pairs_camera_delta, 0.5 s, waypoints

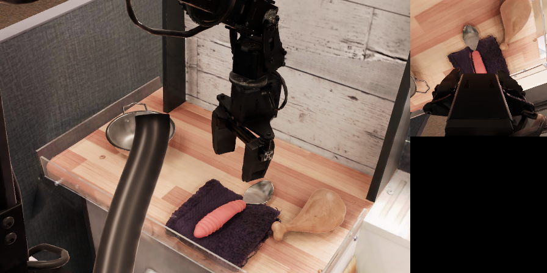R 37 21 574, -6 84 53, 49 49 -72, 51. Camera 453, 0 -80 -60

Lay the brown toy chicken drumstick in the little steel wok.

position x=+47 y=+30 z=-8 rotation rx=+0.3 ry=+5.5 rz=+7.3
